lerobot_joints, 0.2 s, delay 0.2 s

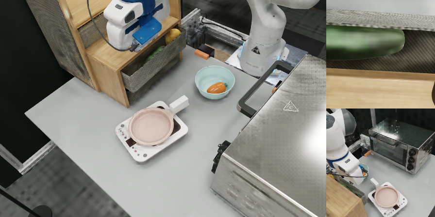R joints 8 -16 -31 -138 -10 123 -61, 416 -187 225, -1 0 -100, 100 -1 -1, 49. Camera 828 285 715, -42 -44 -79, -64 76 -8
{"j1.pos": 7.7, "j2.pos": -16.3, "j3.pos": -30.6, "j4.pos": -137.6, "j5.pos": -9.8, "j6.pos": 122.9, "j7.pos": -61.1, "grip.pos": 62}

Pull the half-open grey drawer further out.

{"j1.pos": 8.1, "j2.pos": -9.8, "j3.pos": -33.0, "j4.pos": -141.4, "j5.pos": -7.2, "j6.pos": 132.8, "j7.pos": -64.2, "grip.pos": 61}
